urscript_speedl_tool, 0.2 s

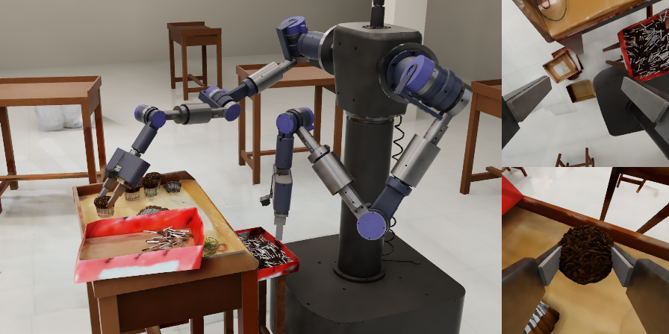R -454 735 1704, -50 74 -44, -67 -1 74, 53. L 77 739 1519, -6 100 0, 0 0 100, 89. Camera 808, 0 34 94, 100 0 0

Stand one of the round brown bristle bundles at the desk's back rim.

speedl(in_tool([-0.026, 0.007, 0.096, 0.12, 0.02, -0.16]), a=5) # right
rq_move(221) # right
speedl(in_tool([0.000, 0.000, 0.000, 0.00, 0.00, 0.00]), a=5) # left
rq_move(0) # left
